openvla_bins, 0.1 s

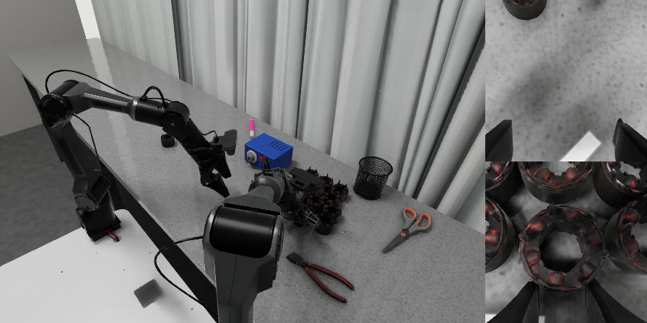R 148 154 799, 35 51 78, 73 38 -58, 28. L -47 55 805, 49 72 49, -7 60 -80, 61. Camera 626, 1 -80 -60

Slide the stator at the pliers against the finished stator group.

129 128 129 128 127 128 71 128 128 128 128 128 128 157
